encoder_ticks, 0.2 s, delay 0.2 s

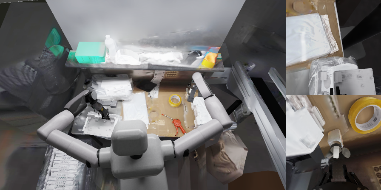R joints 103 68 -109 -75 -30 -49 58, 506 -484 180, 30 -15 -94, 47 88 1, 24. L joints -106 58 122 -99 -35 17 -75, 341 209 135, -26 -29 -92, -95 24 20, 7. Camera -150 -37 1337, 48 -3 -88, -10 -99 -2
3215,2821,813,1191,1707,1491,2709,24,840,2712,3432,923,1649,2241,1197,7

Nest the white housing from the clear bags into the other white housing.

3215,2821,813,1191,1707,1491,2709,25,808,2707,3475,923,1630,2225,1212,0
